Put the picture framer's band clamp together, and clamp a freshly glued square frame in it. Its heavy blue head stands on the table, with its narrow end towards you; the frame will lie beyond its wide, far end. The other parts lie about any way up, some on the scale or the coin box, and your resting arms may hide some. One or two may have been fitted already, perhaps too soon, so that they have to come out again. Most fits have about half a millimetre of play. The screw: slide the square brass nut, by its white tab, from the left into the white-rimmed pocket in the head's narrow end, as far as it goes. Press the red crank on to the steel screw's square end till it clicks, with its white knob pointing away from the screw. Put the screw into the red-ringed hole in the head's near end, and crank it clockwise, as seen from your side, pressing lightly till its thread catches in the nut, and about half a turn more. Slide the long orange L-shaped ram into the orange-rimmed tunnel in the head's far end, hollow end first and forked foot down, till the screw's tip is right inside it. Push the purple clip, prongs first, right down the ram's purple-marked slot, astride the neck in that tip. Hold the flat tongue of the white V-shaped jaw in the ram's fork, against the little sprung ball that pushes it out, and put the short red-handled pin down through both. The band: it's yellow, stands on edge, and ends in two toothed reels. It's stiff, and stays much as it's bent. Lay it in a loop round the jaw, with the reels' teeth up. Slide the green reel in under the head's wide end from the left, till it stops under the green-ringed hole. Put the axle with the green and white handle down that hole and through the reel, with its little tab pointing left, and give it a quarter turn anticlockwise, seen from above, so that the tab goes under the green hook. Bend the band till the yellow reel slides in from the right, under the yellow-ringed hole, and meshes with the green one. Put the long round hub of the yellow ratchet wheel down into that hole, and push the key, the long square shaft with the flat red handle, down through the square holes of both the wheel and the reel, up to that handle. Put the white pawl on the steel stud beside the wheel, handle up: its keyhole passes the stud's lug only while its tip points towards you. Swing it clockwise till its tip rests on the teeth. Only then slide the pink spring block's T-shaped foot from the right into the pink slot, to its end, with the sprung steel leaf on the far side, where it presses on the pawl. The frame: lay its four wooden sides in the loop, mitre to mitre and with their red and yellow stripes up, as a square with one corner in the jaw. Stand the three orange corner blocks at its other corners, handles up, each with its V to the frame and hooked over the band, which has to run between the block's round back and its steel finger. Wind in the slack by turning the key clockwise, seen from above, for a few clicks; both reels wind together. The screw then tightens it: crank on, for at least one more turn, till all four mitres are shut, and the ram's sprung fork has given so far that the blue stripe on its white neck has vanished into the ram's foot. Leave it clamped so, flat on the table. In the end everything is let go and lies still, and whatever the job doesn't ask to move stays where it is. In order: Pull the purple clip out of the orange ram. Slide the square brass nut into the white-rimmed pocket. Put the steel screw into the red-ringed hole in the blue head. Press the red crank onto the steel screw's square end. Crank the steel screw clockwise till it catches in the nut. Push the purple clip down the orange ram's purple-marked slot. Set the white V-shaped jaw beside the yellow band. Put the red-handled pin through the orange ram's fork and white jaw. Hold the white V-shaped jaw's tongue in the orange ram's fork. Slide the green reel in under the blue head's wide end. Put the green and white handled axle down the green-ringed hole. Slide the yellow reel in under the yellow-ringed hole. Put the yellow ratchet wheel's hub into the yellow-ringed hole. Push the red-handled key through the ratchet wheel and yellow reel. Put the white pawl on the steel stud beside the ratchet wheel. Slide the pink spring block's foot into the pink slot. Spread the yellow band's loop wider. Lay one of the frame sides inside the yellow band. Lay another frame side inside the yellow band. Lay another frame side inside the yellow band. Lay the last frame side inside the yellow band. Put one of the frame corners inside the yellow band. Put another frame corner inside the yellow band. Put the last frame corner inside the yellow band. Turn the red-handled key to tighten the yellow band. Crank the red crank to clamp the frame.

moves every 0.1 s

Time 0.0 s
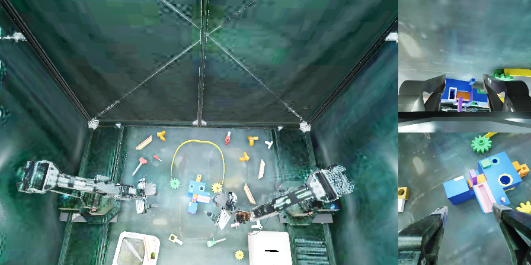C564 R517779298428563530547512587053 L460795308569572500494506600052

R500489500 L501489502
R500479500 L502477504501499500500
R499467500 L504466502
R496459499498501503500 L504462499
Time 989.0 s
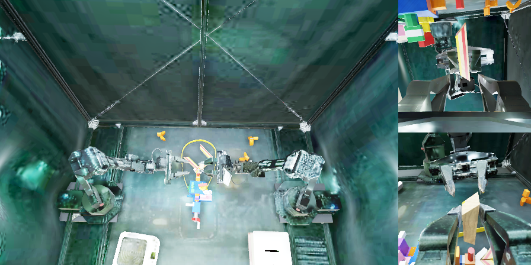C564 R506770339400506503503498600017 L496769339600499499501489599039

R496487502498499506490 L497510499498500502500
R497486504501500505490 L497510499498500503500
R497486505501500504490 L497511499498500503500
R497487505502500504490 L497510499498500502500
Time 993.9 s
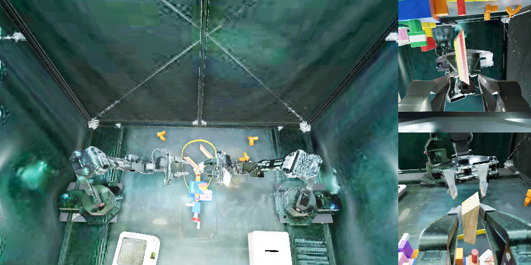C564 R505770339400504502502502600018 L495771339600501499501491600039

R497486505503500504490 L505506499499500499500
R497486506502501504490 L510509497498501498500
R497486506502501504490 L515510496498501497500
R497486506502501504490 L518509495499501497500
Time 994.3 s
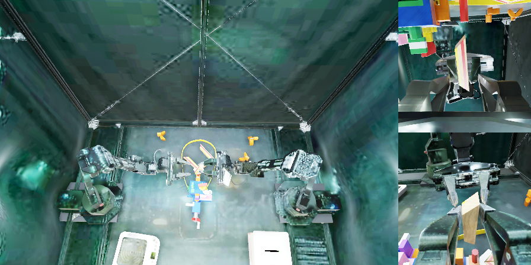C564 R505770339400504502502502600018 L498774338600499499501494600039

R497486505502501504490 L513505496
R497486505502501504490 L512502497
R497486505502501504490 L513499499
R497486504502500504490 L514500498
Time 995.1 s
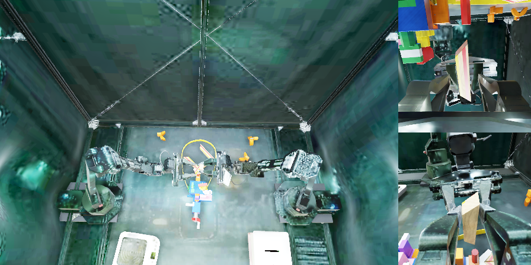C564 R505770339400504502502502600018 L504775338600498499501494600039

R497486505502501504490 L511500498
R497486506502501504490 L510500498
R497486505502501504490 L507499498
R497486505502501504490 L505499498
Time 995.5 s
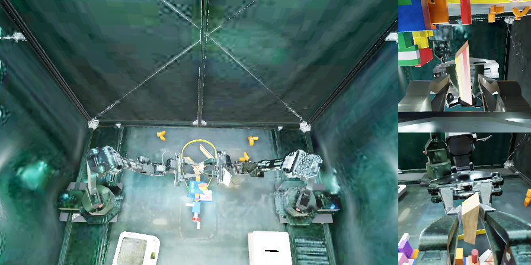C564 R505770339400503502502502600018 L506776338600498499501494600039

R497486505502500504490 L503499499
R497486504503500504490 L503499499
R497486505503500504490 L503499499
R497486505502501504490 L503499499
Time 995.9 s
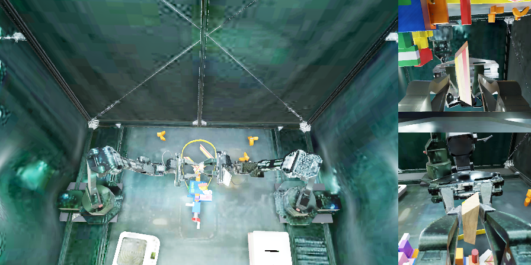C564 R505770339400504502502502600018 L506776338600498499501494600039

R497486505502501504490 L503499499
R497486505502501504490 L503499499
R497486504502500504490 L503499498
R497486504502500504490 L502500498
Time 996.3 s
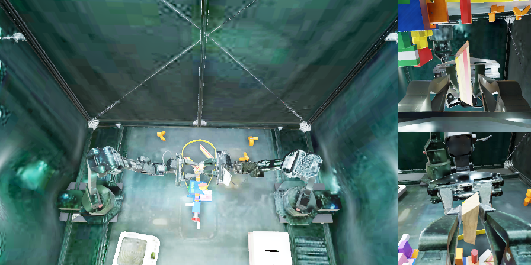C564 R505770339400503502502502600018 L507775338600498499501493600039

R497486504502500504490
R497486505502500504490
R497486505503500504490
R497486505502501504490
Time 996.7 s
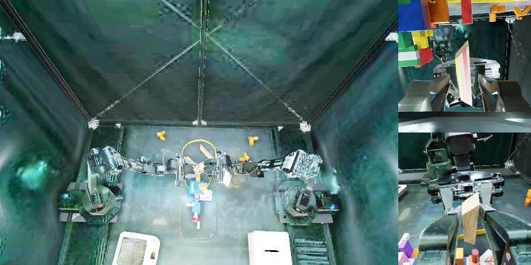C564 R505770339400504501502502600018 L507775338600498498502493600039

R497486506502501504490 L500499500500500500460
R497486505502501504490 L500499500500500500460
R497486505502501504490 L500500500500500500474
R497486505502500504490 L500500500500500500483
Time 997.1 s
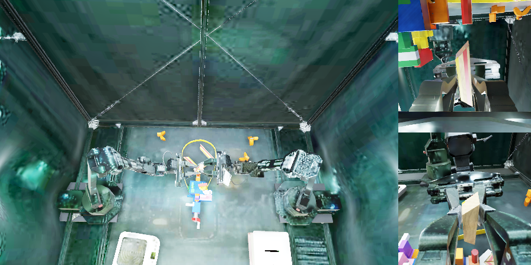C564 R505770339400504502502502600018 L507775338600498498502493600018

R497486505502500504490 L500499500500500499483
R497486505502501504490 L500499500500500499483
R497486505502501504490
R497486505502501504490
R497486505502501504490
R497486505502501504490
R497486505502501504490
R497486505502501504490
R497486505502501504490
R497486505502500504490
R497486505502500504490
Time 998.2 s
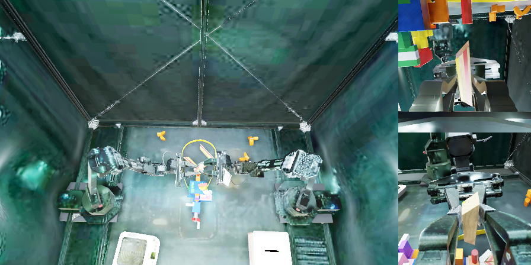C564 R505770339400503502502502600018 L507775338600497498501494600018

R498487505502500503490
R498488504502500503490
R498488505502501503490
R498488504502501503490
R498488504502501503490
R498488505502501503490
R498488505502501503490
R498488504502501503490
R498488505502501503490
R498488504502501503490
R498488504502501503523
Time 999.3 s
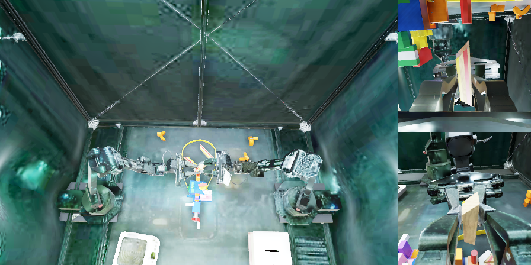C564 R505769339400503502502501600019 L507775338600497499501494600018

R498488504501501503523
R498488503502500503518
R499490502502500503500
R499490502502500503500
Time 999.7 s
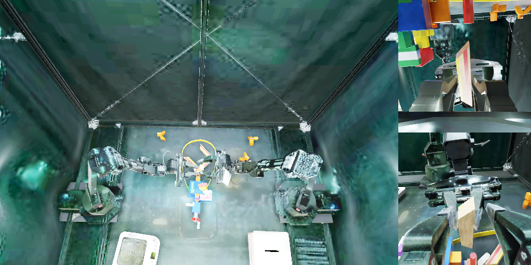C564 R505768339400502502502501600039 L507775337600497498502494600018

R499492502
R499492502
R508493502501500501494
R516493502501500501494
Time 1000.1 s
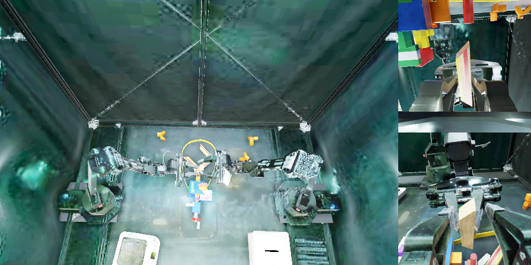C564 R505768339400501502502501600037 L507775337600497498502494600018

R520494502
R516494505
R514496504501501501506
R514496503501501501506
